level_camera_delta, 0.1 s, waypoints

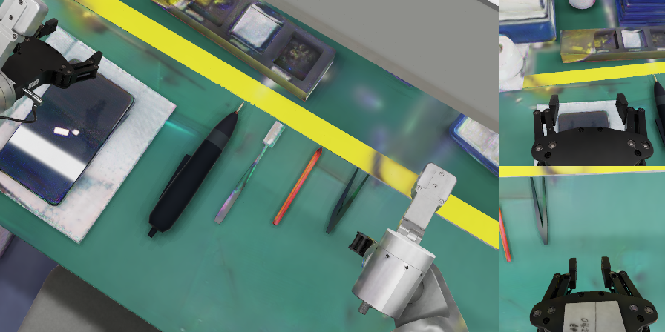R 181 1099 123, 12 97 21, 86 0 -51, 29. L -237 1004 389, 48 60 64, 80 -1 -60, 70. Camera 1207, 0 98 22, 100 0 0

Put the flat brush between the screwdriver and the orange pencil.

R543499473500502498501
